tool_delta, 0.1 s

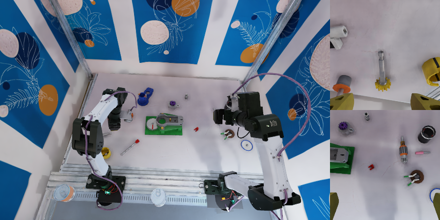R 298 645 400, -5 77 63, 100 0 7, 93. L -275 869 468, -30 95 -8, 28 1 -96, 54. Camera 991, 2 84 55, 100 -3 0

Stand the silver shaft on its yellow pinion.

R500500500500500500500 L474491538498486498499
